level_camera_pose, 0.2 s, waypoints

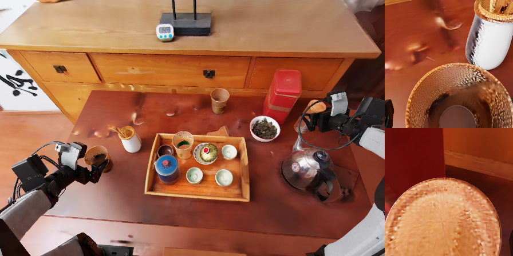R 448 605 468, -22 53 82, 96 0 27, 97. L -367 625 307, 32 49 81, 92 4 -39, 97. Camera 698, -2 83 56, 100 3 0
R612651367478553582596500527097 L408656327532549581592504461097

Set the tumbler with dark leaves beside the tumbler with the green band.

R611655369477555581596502526098 L410662326531554578593498464098
